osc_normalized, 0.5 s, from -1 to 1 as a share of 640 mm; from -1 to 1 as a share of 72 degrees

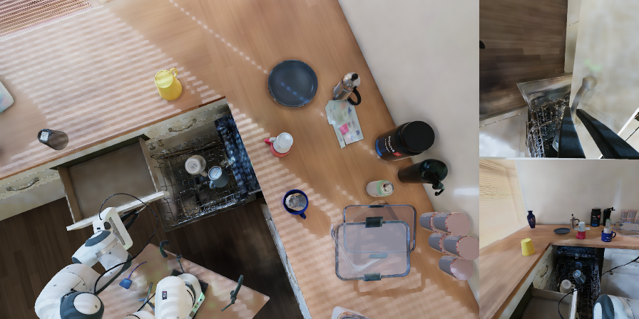R 205 367 -158, 61 -11 -78, 65 63 42, 10. Camera 450 -66 1333, 12 5 -99, 38 -92 0

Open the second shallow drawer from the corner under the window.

[-0.019, -0.016, 0.001, -0.013, 0.020, -0.002, 0.36]
